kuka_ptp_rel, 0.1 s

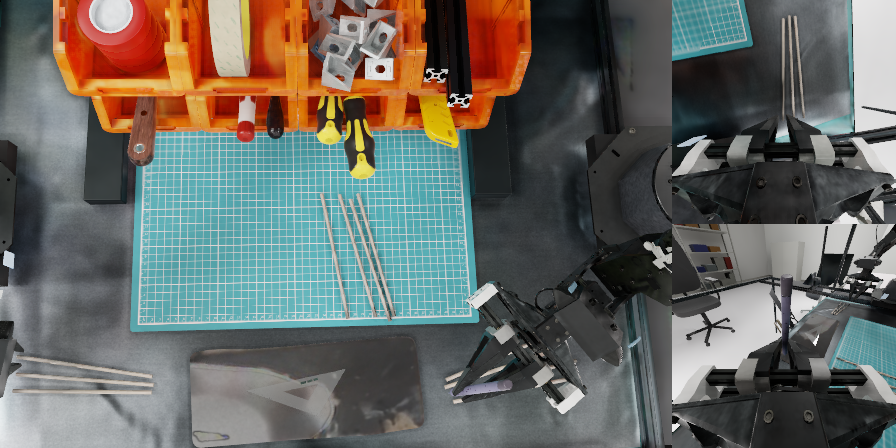R joints 37 13 69 1 -72 0, -224 -171 110, -59 79 -18, 80 60 0, 7. L joints -76 -14 66 34 34 -96, -177 359 35, -6 -33 -94, -99 16 1, 11. Camera -167 8 791, 19 -5 -98, -3 -100 5

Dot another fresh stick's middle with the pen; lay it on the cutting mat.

R: GRIP(0.0)
L: PTP_REL {A1 0.03, A2 0.68, A3 0.23, A4 0.86, A5 -0.74, A6 -1.01}
L: GRIP(10.1)
